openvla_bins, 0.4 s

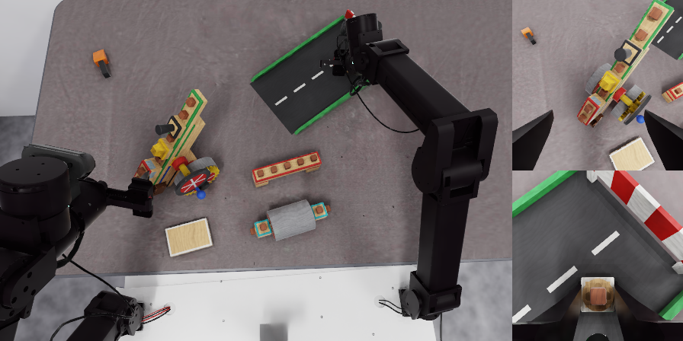R 246 -274 851, 9 -27 96, 100 5 -8, 31. L -222 3 528, 12 -43 89, 98 18 -5, 91. Camera 765, 0 -30 -95

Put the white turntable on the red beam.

126 121 106 127 128 125 0 128 128 128 128 128 128 255
